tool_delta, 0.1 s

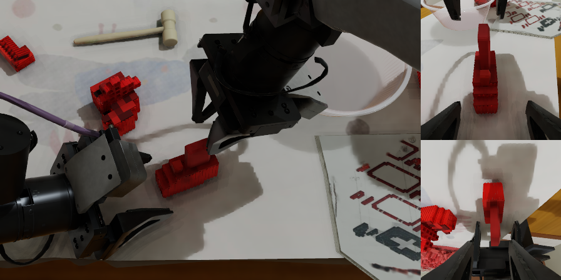R 25 600 295, -39 90 -18, 39 -1 -92, 32. L -37 664 257, 85 40 33, 36 -1 -93, 61. Camera 699, 4 90 43, 100 -4 0

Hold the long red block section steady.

R498501503502499499499 L502491521505503501499
